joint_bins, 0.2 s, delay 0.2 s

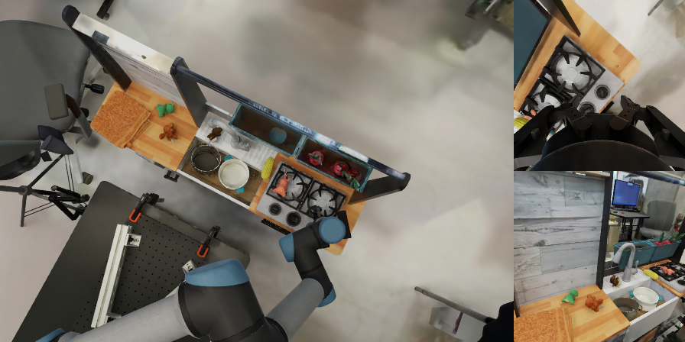R joints -217 -7 65 -149 -90 13, 661 -336 259, 1 -1 -100, -77 -64 0, 85. Camera 595 -127 1615, 10 6 -99, 48 -88 0

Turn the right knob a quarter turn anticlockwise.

128 128 128 128 128 128 255
